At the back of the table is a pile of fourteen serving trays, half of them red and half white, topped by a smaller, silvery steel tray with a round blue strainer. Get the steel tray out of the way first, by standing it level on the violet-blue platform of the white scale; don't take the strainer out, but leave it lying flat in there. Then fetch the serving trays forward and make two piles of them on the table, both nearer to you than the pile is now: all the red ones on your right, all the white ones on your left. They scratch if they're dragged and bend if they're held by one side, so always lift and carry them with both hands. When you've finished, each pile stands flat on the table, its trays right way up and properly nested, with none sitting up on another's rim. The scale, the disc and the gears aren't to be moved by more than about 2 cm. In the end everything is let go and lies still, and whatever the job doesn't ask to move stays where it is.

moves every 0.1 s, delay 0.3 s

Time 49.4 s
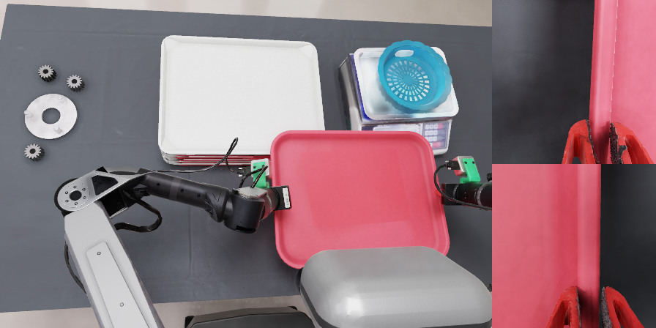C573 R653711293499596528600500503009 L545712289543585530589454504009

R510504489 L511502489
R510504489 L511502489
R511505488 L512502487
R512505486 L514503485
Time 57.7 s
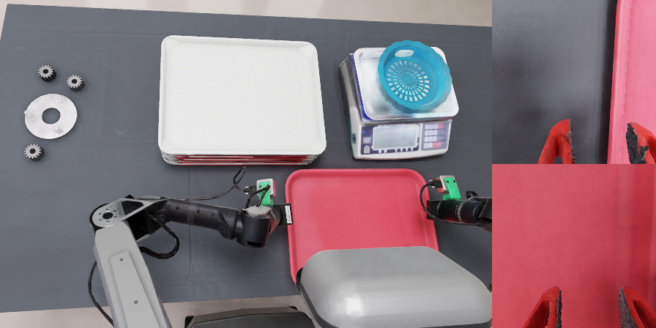C573 R657737288496597526600503503024 L549736284540587529590457504024

R490493513 L489493512500500502500
R490493513 L489493512
R493495510500500500500 L492494510
R492495510 L491495510501499502500
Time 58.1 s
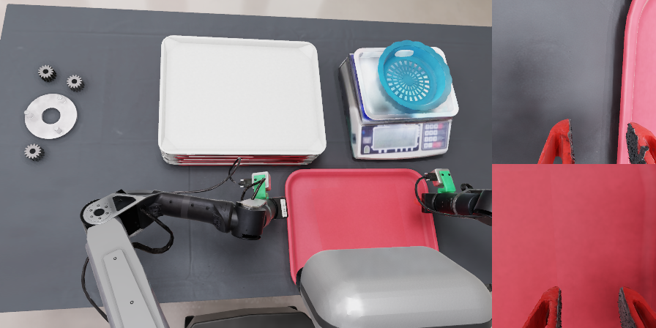C573 R653735292495597525600505504024 L546733288539587530591459503024

R492494510499500501500 L491495510
R490493512 L490493512500500502500
R490493514 L489492513500500502500
R490493513500500500500 L488492513501500502500
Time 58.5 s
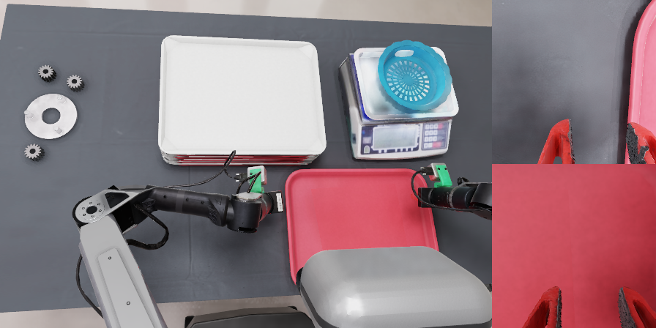C573 R649733296493597524600506504024 L542731291537588530592461503024

R489493513 L488493513501500502500
R489493513500500501500 L488493512500499502500
R489493513 L489492512500499502500
R493495509 L493494509
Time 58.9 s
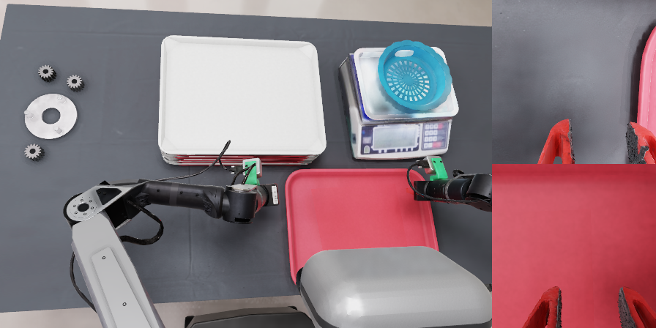C573 R645731300493597523600507504024 L538728295535589530593463503024

R493495509499500501500 L493495509501500502500
R492494510 L491494510
R491493513 L489492512500500502500
R489492513500500501500 L488492513500499503500
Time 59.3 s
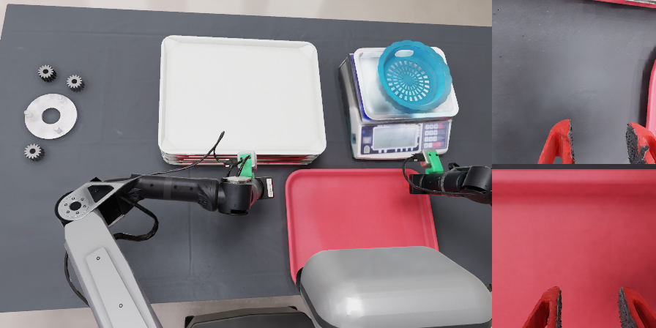C573 R642730303491597522600509504024 L535727298533590530593465503024

R489493512 L489492513
R490493513 L490493512500500502500
R490493512499500501500 L488493512
R489493512 L489492512501500502500
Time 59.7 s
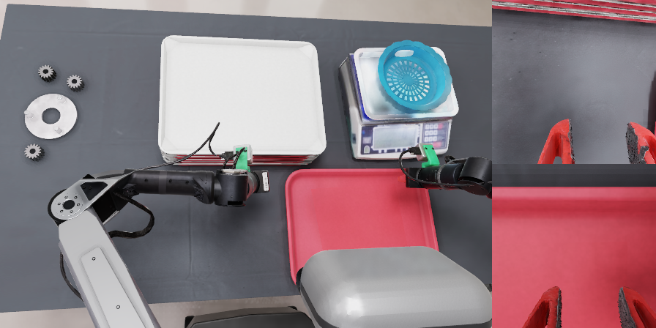C573 R638728307490597521599510504024 L531724302531591529594467503024

R493494509 L492494509
R492494509 L492494509500499502500
R492494510499500500500 L491494509
R490493512 L489492512500500503500
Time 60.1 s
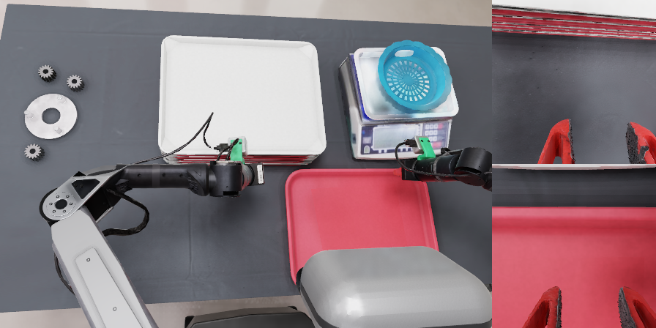C573 R634726310488597520599511504024 L528722306529591530595469503024

R489493513500500501500 L489492512
R489493512 L489492512501500502500
R490493512499500501500 L488493512501499502500
R490493512 L489493512500499502500
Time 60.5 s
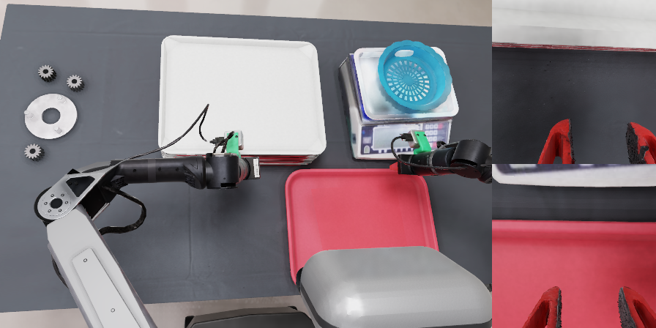C573 R631724313488597519599512504024 L524720309527592529596471503024

R490492512500500501500 L489492512500499502500
R492494508 L493494509
R492495509 L492496509500500502500
R491495510499500501500 L491498509
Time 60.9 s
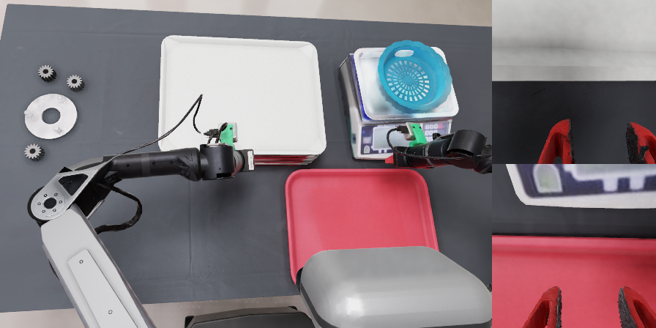C573 R627722317486597518599514503024 L520718313524592529596474503024

R489495512 L489497512500500502500
R489494513 L488497513500499502500
R489494512499499501500 L488497513500499502500
R488494512 L489497512500500503500
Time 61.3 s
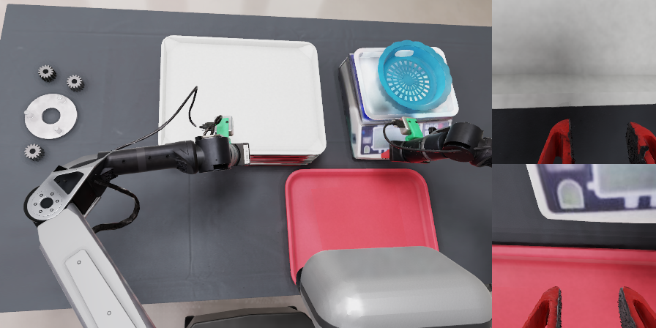C573 R623721321484597517599516502024 L516717316522593529597476502024

R491495511 L491498510
R490495510 L491498510
R490496510499500501500 L490499510500500502500
R489495511 L488498512
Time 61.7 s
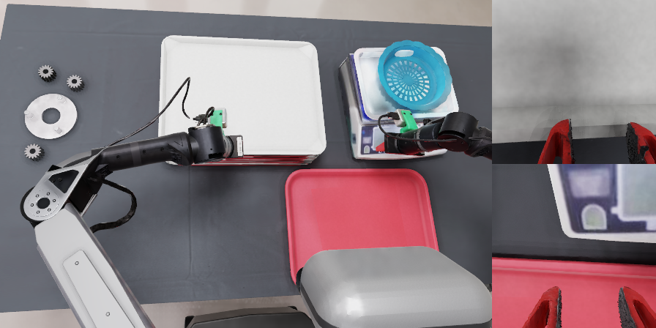C573 R620720324483597516599517503024 L512717320519594529598479503024

R489495512 L489498512500499502500
R488495512500499501500 L488498512500499503500
R488495512 L489499512
R488495512499500501500 L490499512500500502500
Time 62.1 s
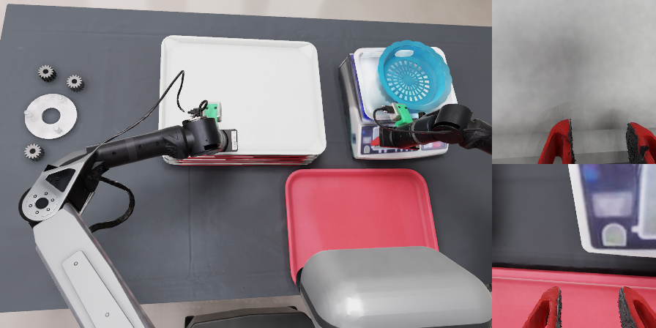C573 R616719328482597515598518502024 L509717324517594529598481502024

R488494512 L490499511500500502500
R492495509 L493498508
R492496508 L493498508499500502500
R491496509499499501500 L491498510
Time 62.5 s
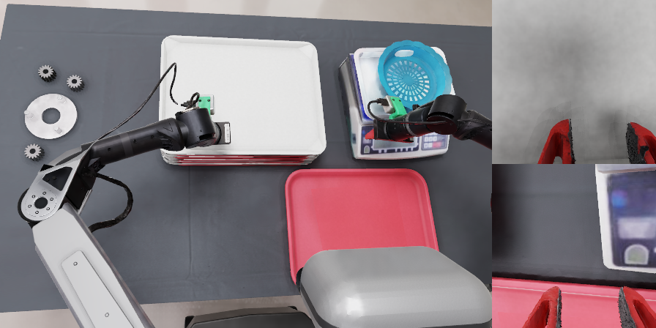C573 R611717332480597513598520502024 L503717329514594529599484503024

R489496511 L490498512500500502500
R488495512 L491498511
R487495511499500501500 L491498511500500502500
R488495511 L491498512
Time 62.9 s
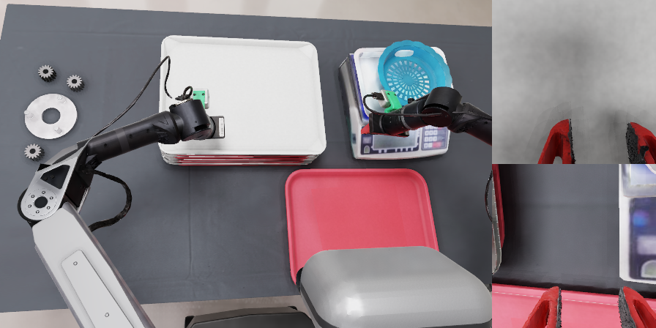C573 R608717336479597512598521502024 L499717332512595529599487503024

R489495512 L492498512500500502500
R488495512 L492498511
R491496508500499500500 L495498507500500502500
R491497507499499501500 L494498508
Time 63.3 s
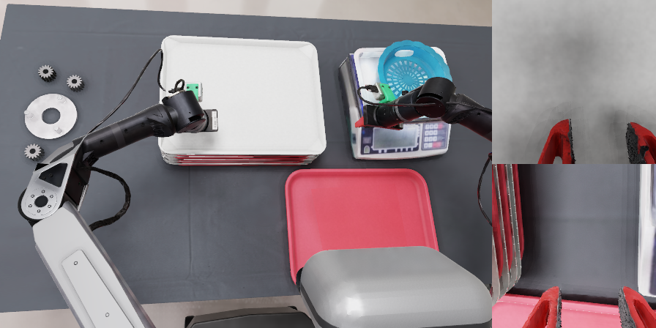C573 R604715340478597512597522502024 L495717336510595529599489503024

R491498509 L494498510
R489499512 L491498512500500502500
R487499511500499501500 L491498511
R487499511 L492498511499500502500
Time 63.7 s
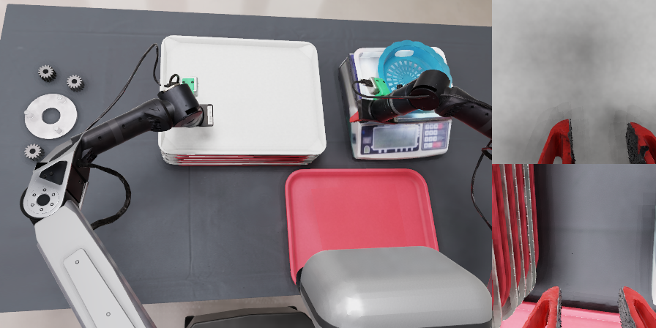C573 R601715343477597510597523502024 L491717340508595529600491503024

R488499511499500501500 L492498511
R487499512 L492498512500500501500
R486499512 L492498512500500502500
R489498508 L495498508
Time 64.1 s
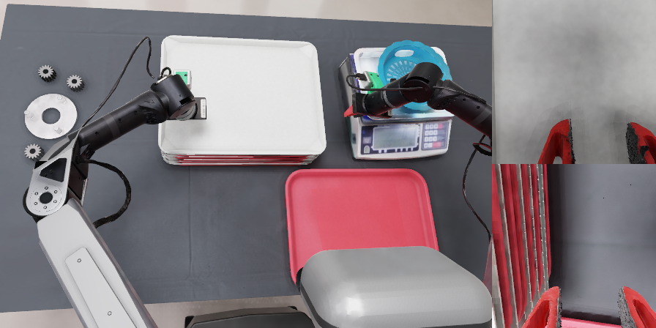C573 R598715346476597510597524502024 L488717343506596528600493503024

R489499507500499501500 L496498508
R490499509 L495498509
R488499512 L491498511500500501500
R486499511499500501500 L492498512
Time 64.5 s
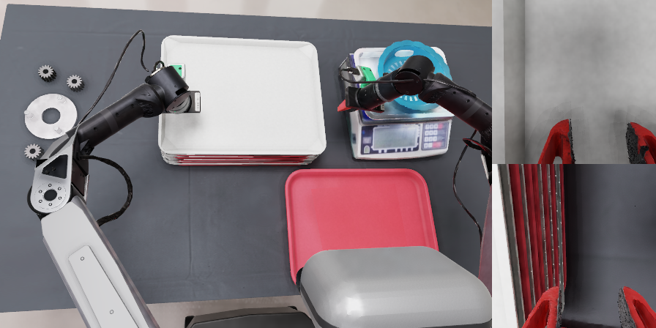C573 R593716350475596509597525502024 L484717347503596528600496503024

R485499511 L493497512500500501500
R486500511 L493498512
R487500511 L493497512500500501500
R487499509499499501500 L494498511
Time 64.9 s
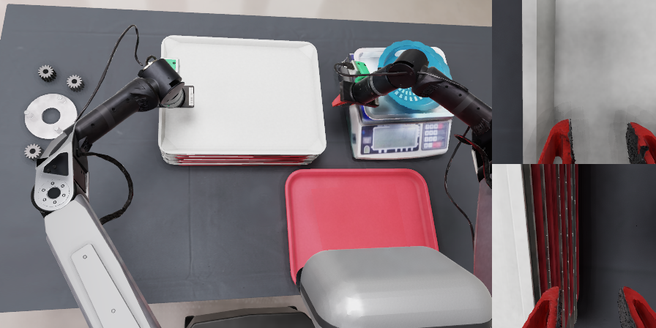C573 R590716354474596508597526501024 L479718351502596528600497503024

R489499507 L497498508
R491500507 L498498507500500501500
R491500506 L497498508
R491500506 L497498508
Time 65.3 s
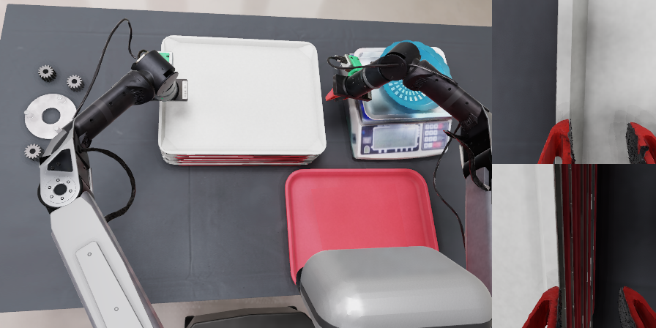C573 R585717358473596507596527501024 L475718355500596528600499503024

R492500505 L497498507
R493501504 L498498506
R494501503 L499498506
R494500503 L499498506500501501500
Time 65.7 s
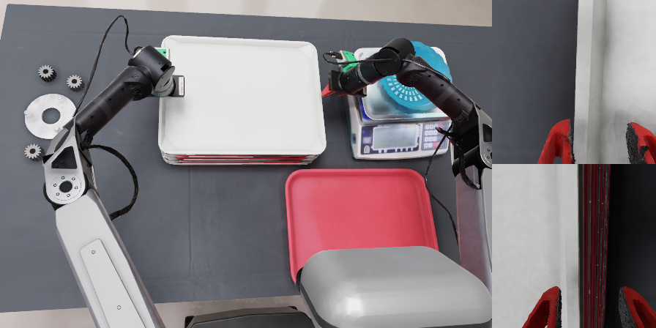C573 R583717361472596508596528501024 L473718357499596527600500503024

R495500502 L500498504
R496501501 L502500503
R498503500 L501501502
R499504500 L501502502
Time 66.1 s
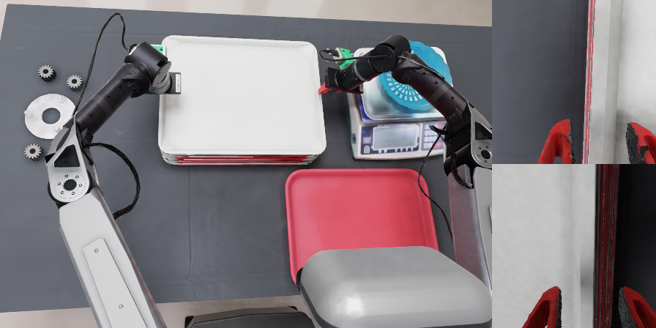C573 R581717363472596508596528501024 L471718359499596527600500503024

R499504499 L501502502
R499504499 L502503502
R499504500 L502504501
R499504500 L502503501
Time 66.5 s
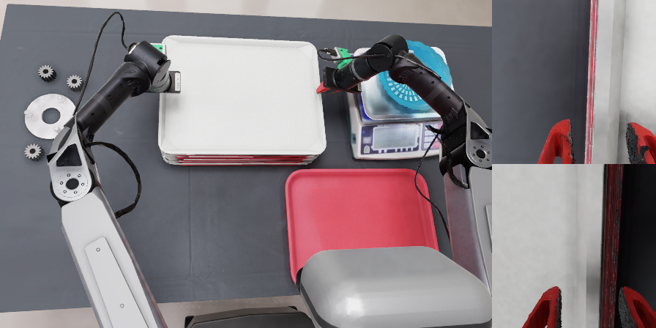C573 R580718363473596508596527502024 L471718360498596528600501503024

R499502499 L502502500
R499502499 L502501500
R500502500 L502502500
R500503500 L502503500
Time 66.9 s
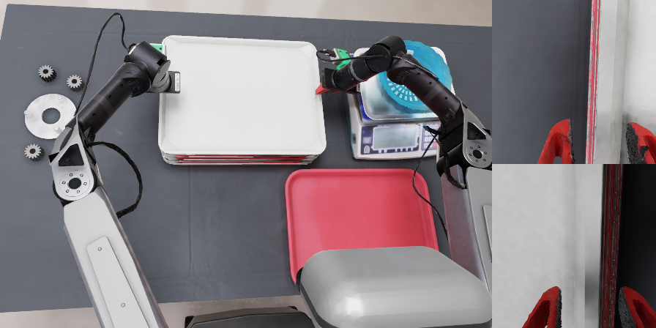C573 R580719363473596507596527501024 L471719360498596528600501503024

R500503500 L502503500
R499503500 L502502500
R500503500 L502502501
R500503500 L502503501
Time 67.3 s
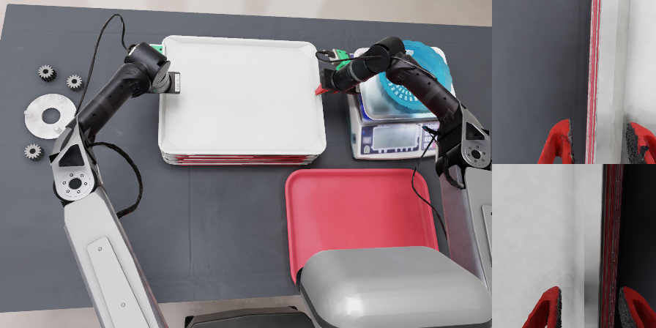C573 R580720363473596507596527502024 L471720360499596527600501503024

R500503500 L502503500
R500503500 L502503500
R500502500 L502502501
L502501501
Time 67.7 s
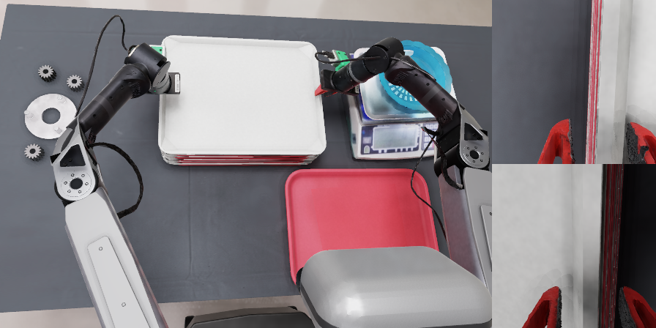C573 R580721363473596507596527501024 L471721360499596527600500503024

L502500500
hold
hold
R500500500500500501476 L501500501500500500475
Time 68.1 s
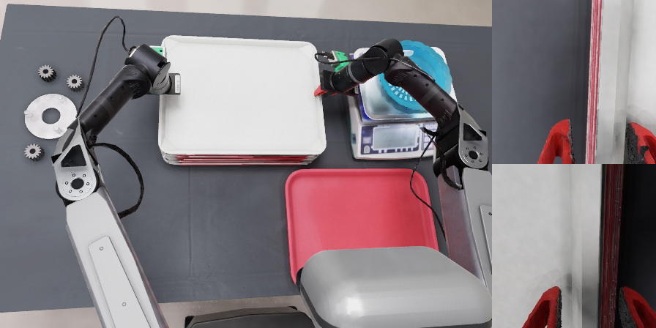C573 R580721363473596507596527501024 L471722360499596527600500503024

R500500500499500501476 L501500500500500500475
R500500500499500500488 L501500500500500500488
R501501500500500500493 L500500500500500500491
R500500500500500500493 L500500500500500500491
R501500499500500500493 L500500500500500500491
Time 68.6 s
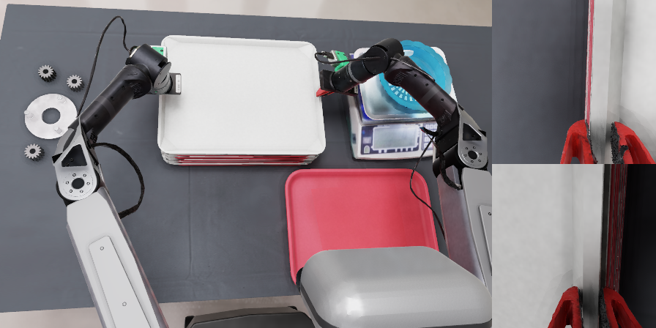C573 R579721363472596507596528502008 L471722360499596528600500503010

hold
hold
hold
hold
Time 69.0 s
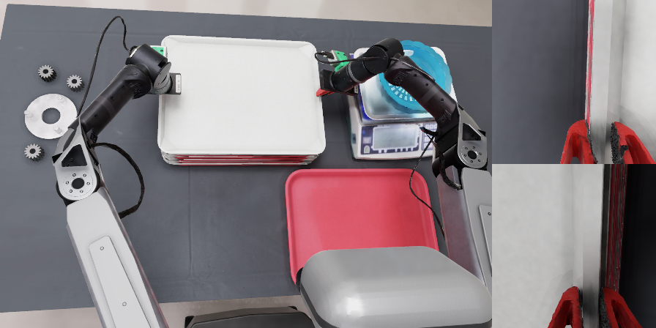C573 R579721363472596507596528502008 L471722360499596528600500503010

R499498500 L500497500
R499495500 L500495500
R500491500 L500490500
R500487500 L500487500
R500482501 L500482501
R501478503 L500478503
R501482503 L501483503
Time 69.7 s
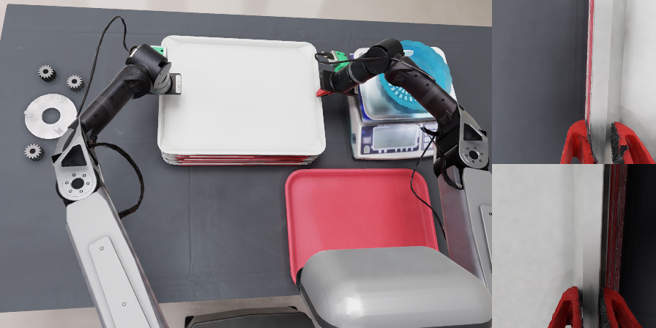C573 R580721362472596506596528502008 L471721360499596527600500503010

R501489503 L501489503
R500494502 L501494501
R500495501 L501495501
R501495502 L501495501
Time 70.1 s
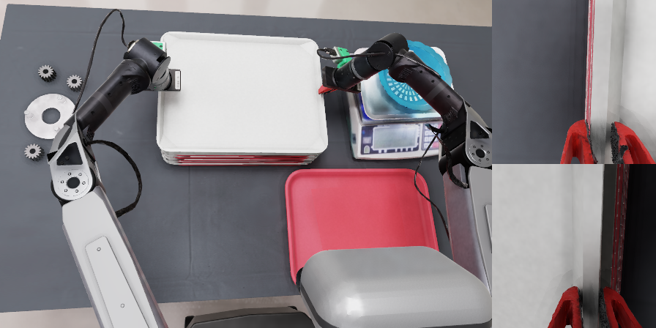C573 R579716363472596507596528502008 L471717360499596527600500503010

R501495502 L501495502
R500495501 L500496502
R500497501 L500497501
hold
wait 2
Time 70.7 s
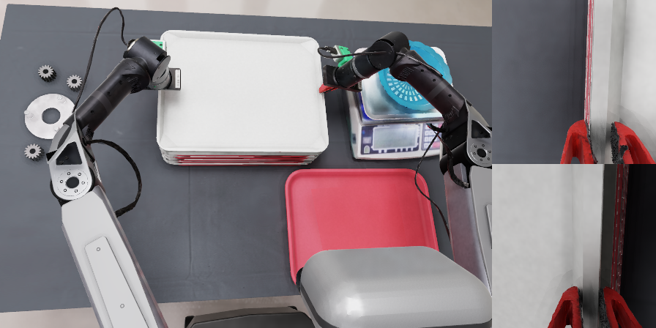C573 R580715363472596507596528502008 L471716360499596528600500503010

R498500495 L497500495
R495500489 L495500490
R493500487 L492500486
R494501487 L490501486
R494501488 L490501487
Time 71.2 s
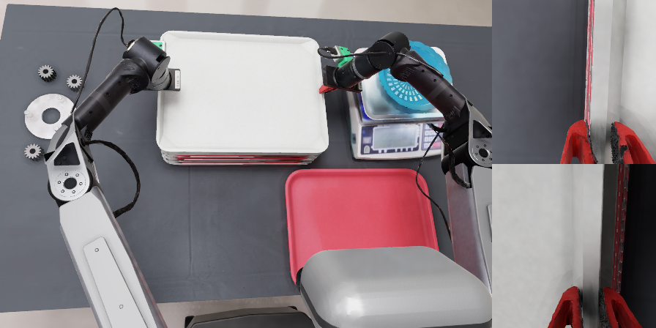C573 R579715361472596506596528501008 L470715358499596527600500503010

R494501487 L491502487
R494502487 L491502486
R494502487 L490502486
R496503492 L492502491
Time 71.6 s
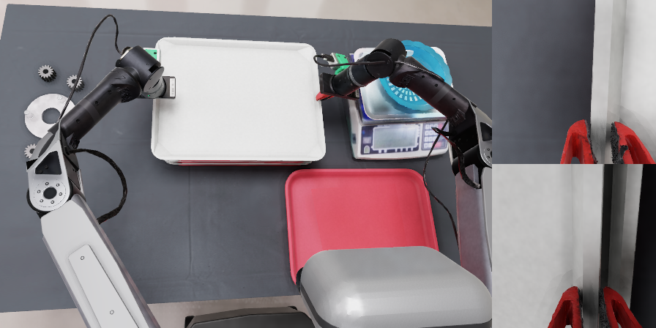C573 R576715355472596506596528501008 L468715353499596527600500503010

R495503492 L493502491
R494503489 L492502488
R492503486 L491503485
R492503486 L490503486
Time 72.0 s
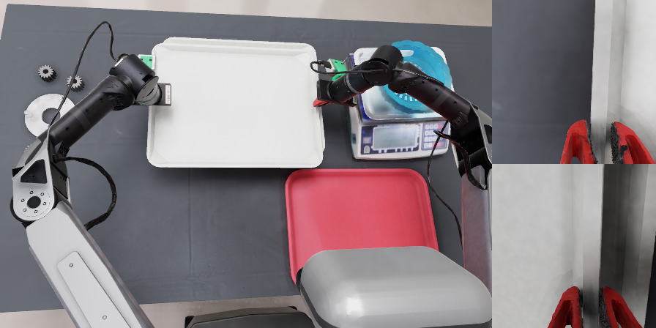C573 R574714351472596506596528501008 L466715349499596527600500503010

R492503487 L491503486
R492503487 L491502486
R492503486 L491502485
R492503486 L490502485
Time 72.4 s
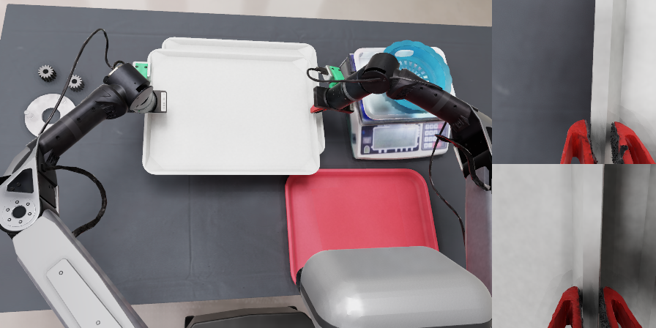C573 R572714347472596506596528501008 L464715344499596527600500503010

R495503491 L493503490
R495503492 L493503490
R494502490 L492502488
R492502487 L491502486
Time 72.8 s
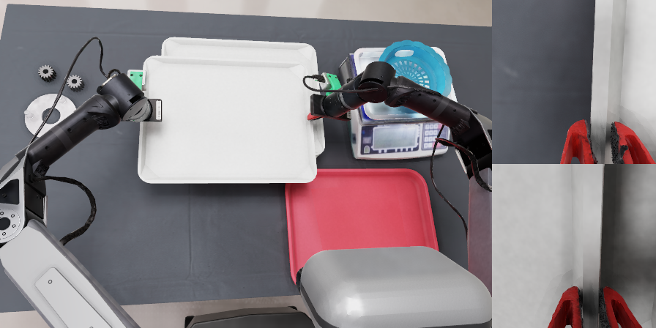C573 R569715341472596506596528501008 L461715338499596527600500503010

R492503486 L491503485
R492503486 L491503485
R492503486 L492503485
R492502486 L492503485
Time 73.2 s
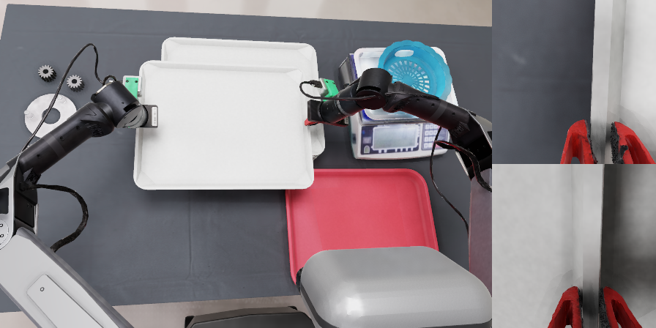C573 R567714337472596506596528502008 L459715334499596528600500503010

R492503486 L491503485
R495503491 L493503489
R495503491 L494503489
R494502489 L493503487
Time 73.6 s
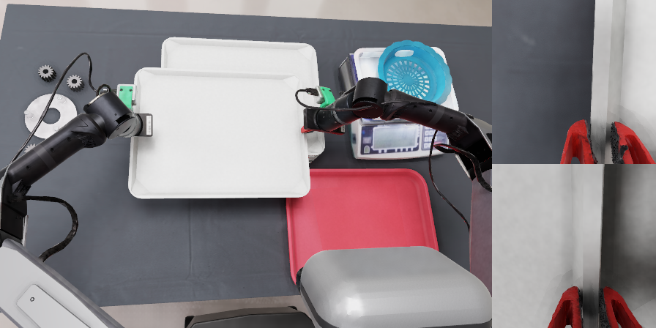C573 R565715332472596506596528502008 L457715329499596528600500503010

R492502486 L492503485
R492502486 L491503484
R492502487 L491503484499499500491
R492502487500499500493 L491503484
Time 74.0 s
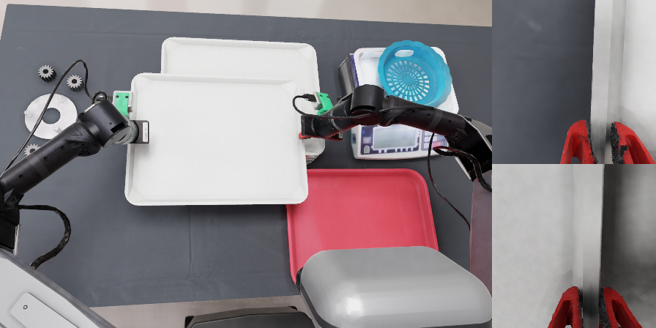C573 R563715327472596506596528502008 L454715324499596528600500503010

R492503487 L492503485
R492503486 L491503485
R494503490 L493503489
R494502490 L493503488
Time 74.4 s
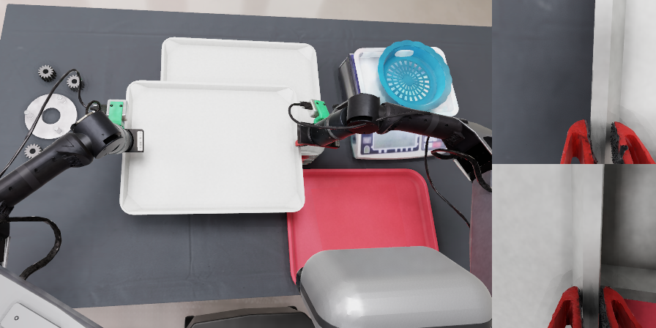C573 R561715323472596506596528502008 L452715320499596528600500503010

R493502489 L492503487
R491502486 L491503484
R491502486 L490503484
R491502486 L490503484
